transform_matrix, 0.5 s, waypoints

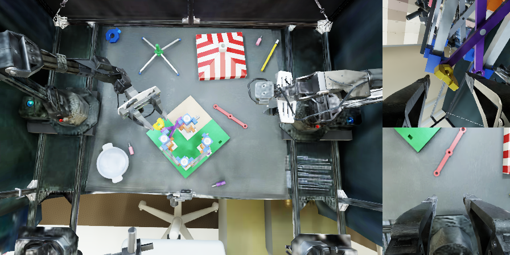R -8 -260 210, 1 33 -94, 100 0 1, 33. L -75 91 224, -73 -69 0, 64 -69 -34, 49. Camera -218 -22 935, 18 1 -98, 3 -100 0
right matrix: -0.003 1.000 0.006 -0.008 0.944 0.001 0.331 -0.260 0.331 0.006 -0.944 0.210; gripper: 0.033
left matrix: -0.232 0.645 -0.729 -0.075 0.243 -0.687 -0.685 0.091 -0.942 -0.336 0.002 0.224; gripper: 0.049

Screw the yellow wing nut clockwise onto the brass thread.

right matrix: -0.004 1.000 0.006 -0.008 0.944 0.001 0.330 -0.260 0.330 0.007 -0.944 0.210; gripper: 0.034
left matrix: -0.684 0.069 -0.726 -0.077 0.722 -0.078 -0.688 0.093 -0.104 -0.995 0.004 0.223; gripper: 0.050
